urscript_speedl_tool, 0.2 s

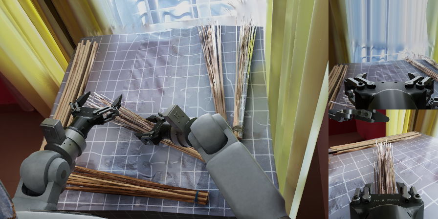R -254 835 556, -72 49 49, 56 0 83, 57. L -323 700 595, 29 26 92, 96 -3 -29, 102. Camera 858, -17 79 58, 98 21 0

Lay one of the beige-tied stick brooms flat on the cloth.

speedl(in_tool([0.001, -0.006, 0.003, 0.00, 0.00, 0.00]), a=5) # right
rq_move(217) # right
speedl(in_tool([0.000, 0.000, 0.000, 0.00, 0.00, 0.00]), a=5) # left
rq_move(0) # left
